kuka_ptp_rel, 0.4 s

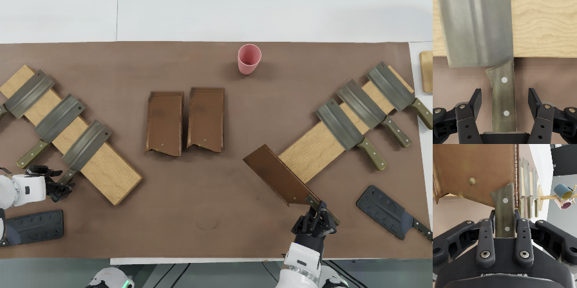R joints 49 -42 3 -171 -66 113 48, 332 -305 146, 71 -47 -52, 29 -49 83, 31. L joints -54 -36 70 -151 36 136 34, 415 513 40, 11 -12 -99, -68 -73 1, 63. Camera 436 -8 860, 12 0 -99, -1 -100 0

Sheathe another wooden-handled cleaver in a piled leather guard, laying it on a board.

R: PTP_REL {A1 -2.52, A2 5.93, A3 -6.46, A4 3.24, A5 2.19, A6 5.57, A7 -2.81}
R: GRIP(0.0)
L: PTP_REL {A1 -0.14, A2 -0.01, A3 0.11, A4 0.06, A5 -0.08, A6 -0.03, A7 0.13}
L: GRIP(62.9)
